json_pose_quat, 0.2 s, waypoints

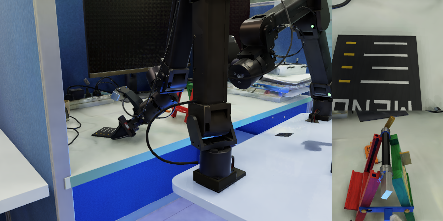R 184 70 155, 92 -19 -35, -19 -98 1, 26. L 331 301 11, 66 44 -61, 54 -84 -2, 87. Camera -294 702 267, 71 -65 -26, -68 -74 0
{"right": {"position": [0.184, 0.070, 0.155], "rotation": [0.061, 0.818, -0.077, 0.567], "gripper": 0.026}, "left": {"position": [0.331, 0.301, 0.011], "rotation": [0.133, -0.862, -0.250, -0.420], "gripper": 0.087}}

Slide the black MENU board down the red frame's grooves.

{"left": {"position": [0.335, 0.303, 0.017], "rotation": [0.137, -0.855, -0.256, -0.430], "gripper": 0.047}}
